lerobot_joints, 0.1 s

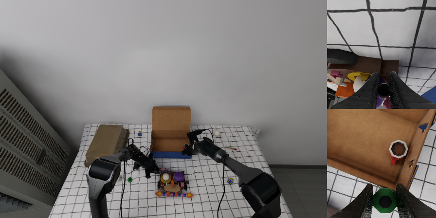R joints 30 101 -69 -6 36 11, 375 -99 124, 39 18 -90, 37 -93 -2, 26. L joints -13 112 -57 -55 52 -65, 282 87 42, -13 -60 -79, 99 -3 -14, 13. Camera -67 48 936, 69 1 -73, 1 -100 0
{"right_j1.pos": 30.0, "right_j2.pos": 100.5, "right_j3.pos": -68.9, "right_j4.pos": -5.8, "right_j5.pos": 36.2, "right_j6.pos": 11.3, "right_grip.pos": 26, "left_j1.pos": -13.2, "left_j2.pos": 111.9, "left_j3.pos": -56.9, "left_j4.pos": -54.5, "left_j5.pos": 52.2, "left_j6.pos": -64.6, "left_grip.pos": 13}

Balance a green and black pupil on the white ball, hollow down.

{"right_j1.pos": 36.1, "right_j2.pos": 99.7, "right_j3.pos": -70.5, "right_j4.pos": -4.8, "right_j5.pos": 38.6, "right_j6.pos": 9.4, "right_grip.pos": 22, "left_j1.pos": -13.2, "left_j2.pos": 111.9, "left_j3.pos": -56.9, "left_j4.pos": -54.5, "left_j5.pos": 52.2, "left_j6.pos": -64.6, "left_grip.pos": 7}
